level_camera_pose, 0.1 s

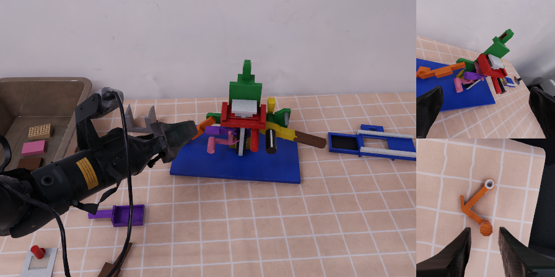R 488 503 105, 33 94 6, 19 0 -98, 29. L -70 384 368, 71 22 67, 61 -67 -42, 100. Camera 543, -2 73 68, 100 3 0
R622626276533594506519500402029 L483596342571522567561433458100

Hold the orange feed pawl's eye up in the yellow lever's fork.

R623628276533594506520499402029
